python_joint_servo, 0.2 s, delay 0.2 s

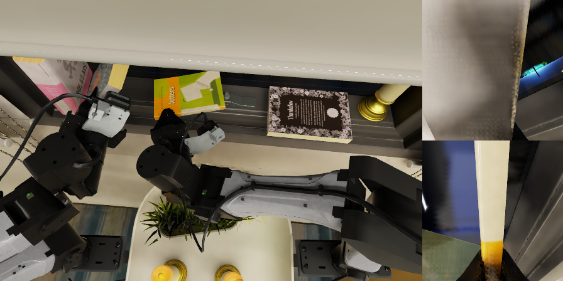R joints 73 106 63 22 57 104, 271 97 197, 95 24 -19, -17 -11 -98, 12. L joints -42 41 23 11 -43 33, 277 218 257, 100 2 -9, -4 -80 -61, 27. Camera -22 -2 708, 42 1 -91, 2 -100 0
right.servo_j([1.280, 1.853, 1.104, 0.385, 0.990, 1.817])
right.gripper.move(0.012)
left.servo_j([-0.725, 0.709, 0.408, 0.183, -0.753, 0.574])
left.gripper.move(0.027)

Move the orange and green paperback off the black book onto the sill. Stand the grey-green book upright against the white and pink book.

right.servo_j([1.305, 2.217, 1.444, 0.492, 1.145, 1.821])
right.gripper.move(0.000)
left.servo_j([-0.404, 0.483, 0.470, -0.132, -0.438, -0.032])
left.gripper.move(0.011)
